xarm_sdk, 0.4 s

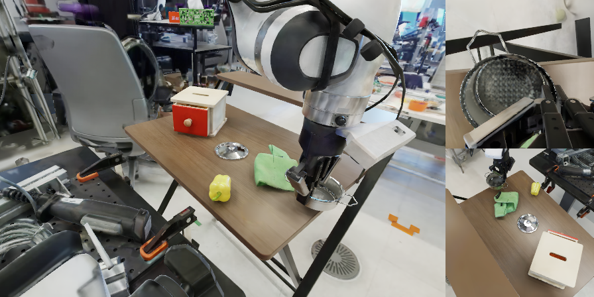R 554 -239 46, 0 1 -100, -99 12 0, 8. Camera 184 -369 355, 62 60 -51, 72 -70 4
arm.set_servo_cartesian([554.2, -238.7, 46.2, 179.8, 0.7, -97.2])
arm.set_gripper_position(81)

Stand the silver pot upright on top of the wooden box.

arm.set_servo_cartesian([563.3, -203.0, 113.1, 180.1, 0.0, -97.1])
arm.set_gripper_position(1)
